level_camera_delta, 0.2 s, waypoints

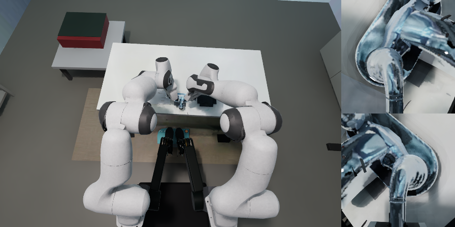R 170 1065 586, -27 94 -20, 74 33 59, 12. L 6 1063 607, 15 95 -27, 46 -31 -84, 12. Camera 1127, 1 91 41, 100 -2 0

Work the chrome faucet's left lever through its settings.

R495500497500503497488 L489499514500526500488
